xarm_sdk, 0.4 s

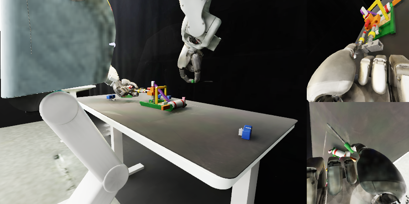R 417 -284 157, 44 -14 -89, -32 -95 -1, 10, tips -33 -87 197, -30 -101 197, -18 -75 101, 2 -78 93, 20 -85 82. L 450 179 76, 43 -90 2, 2 -1 -100, 21, tips -45 85 194, -44 114 195, -21 77 100, 0 79 94, 18 86 83. Camera -139 -683 200, 63 75 -19, 77 -64 0
right.set_servo_cartesian([416.9, -284.4, 157.4, -179.5, -27.3, -18.7])
right.set_gripper_position(93)
right.move_thumb(-32.9, -86.5, 197.2)
right.move_index(-29.8, -101.0, 196.8)
right.move_middle(-17.5, -75.4, 101.5)
right.move_ring(2.2, -77.6, 93.4)
right.move_little(20.0, -84.8, 81.7)
left.set_servo_cartesian([449.7, 179.3, 76.2, -89.1, 1.0, -154.5])
left.set_gripper_position(190)
left.move_thumb(-44.6, 84.6, 194.1)
left.move_index(-43.6, 113.5, 194.6)
left.move_middle(-20.6, 77.5, 100.0)
left.move_ring(-0.4, 79.2, 93.9)
left.move_little(17.9, 86.0, 82.7)

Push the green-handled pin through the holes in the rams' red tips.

right.set_servo_cartesian([411.0, -264.6, 161.9, -179.6, -27.7, -17.3])
right.set_gripper_position(0)
right.move_ring(2.3, -77.5, 93.5)
left.set_servo_cartesian([451.8, 172.1, 71.5, -89.2, 1.0, -154.4])
left.set_gripper_position(0)
left.move_thumb(-44.6, 84.6, 194.2)
